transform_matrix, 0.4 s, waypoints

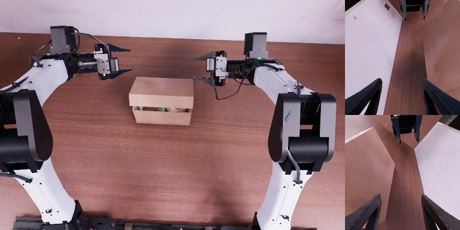R 468 -63 188, 14 96 -23, 81 2 59, 54. L 477 151 204, 36 -89 -29, -75 -10 -65, 53. Camera -4 -18 802, 45 3 -89, 5 -100 0
right matrix: -0.572 0.808 0.143 0.468 0.273 0.024 0.962 -0.063 0.773 0.589 -0.234 0.188; gripper: 0.054
left matrix: -0.548 -0.755 0.360 0.477 -0.451 -0.096 -0.887 0.151 0.704 -0.649 -0.288 0.204; gripper: 0.053

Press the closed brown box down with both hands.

right matrix: -0.574 0.785 0.232 0.447 0.367 -0.007 0.930 -0.057 0.732 0.619 -0.285 0.169
left matrix: -0.584 -0.728 0.360 0.439 -0.440 -0.088 -0.893 0.125 0.682 -0.680 -0.269 0.188; gripper: 0.054
